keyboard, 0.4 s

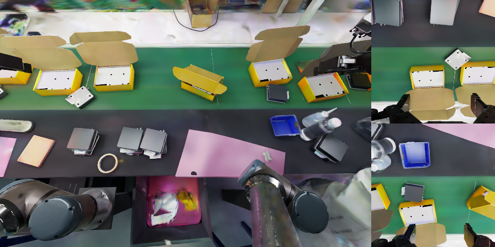R 424 348 312, -1 88 48, -100 -1 -1, 72. L -450 318 284, -1 87 50, -100 0 -1, 88. Camera 750, 1 92 38, 100 -1 0

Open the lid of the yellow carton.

R> a82 f51 w43 i7 e3 l1 x65
